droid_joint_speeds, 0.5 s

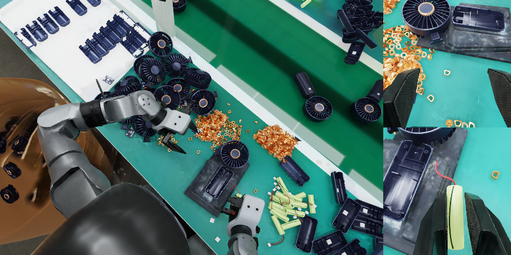R joints -1 -31 4 -48 61 73 -23, 219 -89 54, 60 39 -70, 45 -89 -11, 15. L joints -17 72 -15 -23 -38 28 -52, 234 112 100, 20 -74 -65, -96 -27 2, 64. Camera 117 -10 708, 23 23 -95, 70 -72 0

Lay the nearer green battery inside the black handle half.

[-0.09, 0.32, 0.25, 0.07, 0.22, -0.04, -0.73, 1.00, 0.00, 0.00, 0.00, 0.00, 0.00, 0.00, 0.00, 0.20]
